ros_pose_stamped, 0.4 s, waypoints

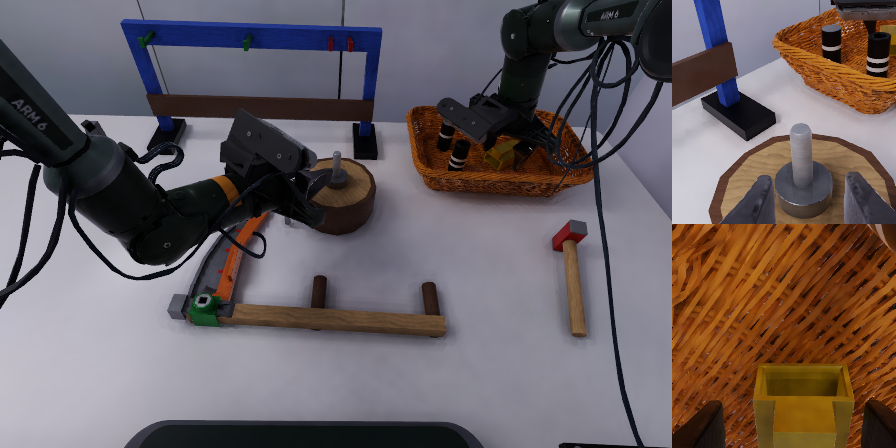R 499 -329 42, 13 -24 -96, 84 54 -2, 58. L 363 1 109, 69 -68 -26, -70 -71 1, 31. Camera -19 -18 439, 65 -3 -76, 0 -100 3
right_pose: {position: {x: 0.4994, y: -0.3286, z: 0.0421}, orientation: {x: 0.475, y: 0.869, z: -0.074, w: 0.114}}
right_gripper: {position: 0.0582}
left_pose: {position: {x: 0.3631, y: 0.0008, z: 0.1093}, orientation: {x: 0.734, y: -0.299, z: 0.563, w: 0.233}}
left_gripper: {position: 0.0306}

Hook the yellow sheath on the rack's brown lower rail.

right_pose: {position: {x: 0.4993, y: -0.3259, z: 0.0402}, orientation: {x: 0.476, y: 0.869, z: -0.068, w: 0.114}}
right_gripper: {position: 0.0579}
left_pose: {position: {x: 0.3628, y: 0.0002, z: 0.1094}, orientation: {x: 0.733, y: -0.304, z: 0.561, w: 0.234}}
left_gripper: {position: 0.0314}
